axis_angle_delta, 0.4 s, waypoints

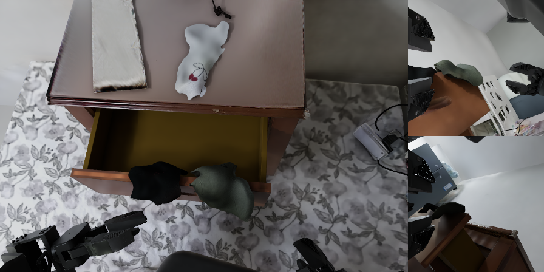R 167 -138 344, 52 65 55, 77 -7 -64, 35. L 213 171 396, 26 -94 22, 54 -5 -84, 39. Camera 149 -6 1051, 35 8 -93, 2 -100 -7

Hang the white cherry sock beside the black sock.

right rotation: -0.77 0.57 -0.28 0.1; gripper: 3.6
left position: 0.2 -0.9 7.9; rotation: -0.02 0.99 -0.16 24.5; gripper: 5.8
